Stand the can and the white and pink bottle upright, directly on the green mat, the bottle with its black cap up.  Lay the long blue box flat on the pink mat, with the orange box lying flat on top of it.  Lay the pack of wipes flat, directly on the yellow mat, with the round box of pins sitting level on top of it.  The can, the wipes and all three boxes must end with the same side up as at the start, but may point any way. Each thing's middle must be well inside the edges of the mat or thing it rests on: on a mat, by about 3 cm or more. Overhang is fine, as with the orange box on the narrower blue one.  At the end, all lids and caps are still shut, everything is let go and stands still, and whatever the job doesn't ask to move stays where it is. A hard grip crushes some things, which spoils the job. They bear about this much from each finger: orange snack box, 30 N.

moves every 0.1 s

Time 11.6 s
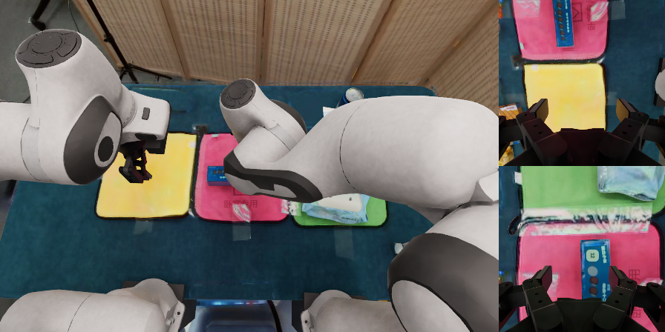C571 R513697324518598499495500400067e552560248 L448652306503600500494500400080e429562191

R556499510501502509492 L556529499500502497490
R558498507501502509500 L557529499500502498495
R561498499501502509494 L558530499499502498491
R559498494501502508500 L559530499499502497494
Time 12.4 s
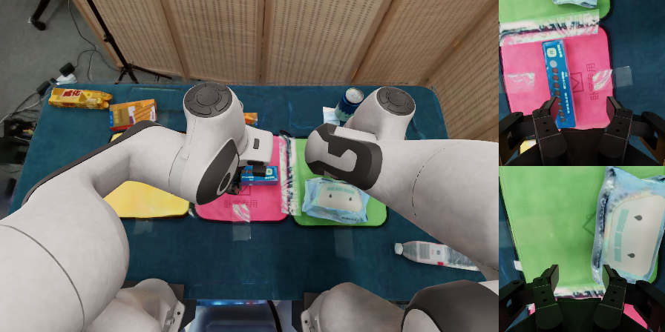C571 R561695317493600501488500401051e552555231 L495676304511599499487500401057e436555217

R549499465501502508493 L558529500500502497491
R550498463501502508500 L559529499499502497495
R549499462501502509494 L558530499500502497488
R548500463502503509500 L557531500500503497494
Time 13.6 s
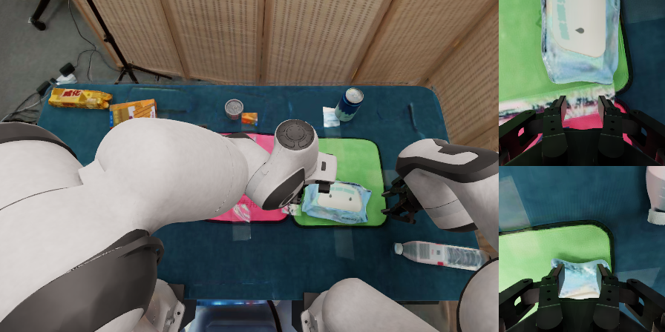C571 R595702292474597504482499402040e561555228 L534702303518598497482500402040e455563255

hold
hold
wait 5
R500504499 L501504501500501500500
R500507498500501500500 L501508502
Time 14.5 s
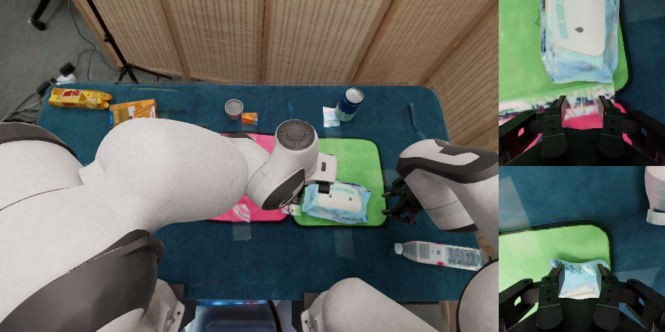C571 R595702291474596504482499402040e561555228 L534703303517598497481500402040e456563255

R500510498 L502511502500502500500
R501511499501502500500 L503512502
R500510500 L503510501
R500510501 L502510501
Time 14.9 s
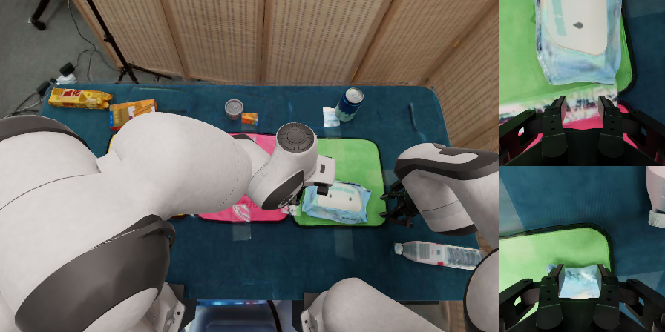C571 R595706290474596505479500402040e564555231 L534707303517598496480500402040e457565258

R499510502 L502510501
R500510502 L502511501
R500510501 L503511501
R500510502 L503511501
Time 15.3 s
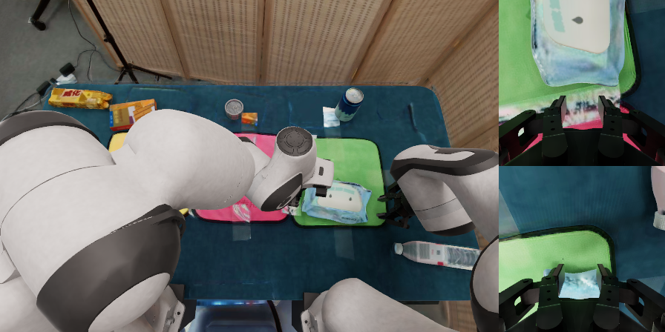C571 R594710290474596505479500402040e567556234 L534711303517598496480500402040e459567261

R499510502 L503510501
R499510502 L502510501
R500510502 L503510501
R500510502 L504511501
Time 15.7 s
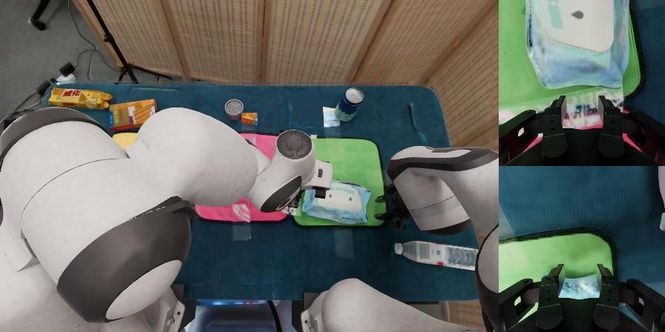C571 R594713290474596505479500402040e569557237 L535715303517598496480500402040e461569263

R499510502 L505510500
R498510502 L505510500
R497509503 L507507500
R496509503 L509506500
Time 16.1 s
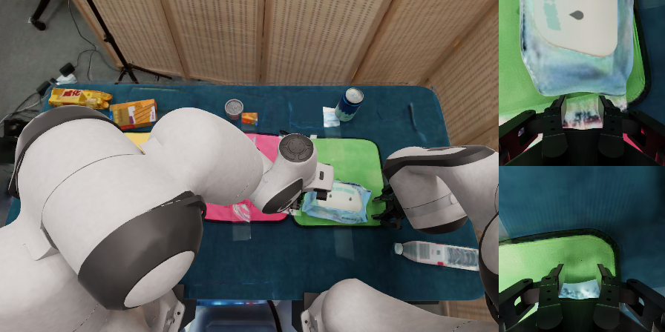C571 R593716291474596505479500402040e572559241 L537718302517598496480500402040e463571265

R494507503 L507503500
R493505503 L503502501
R491503503 L505501500
R490502502 L508500499
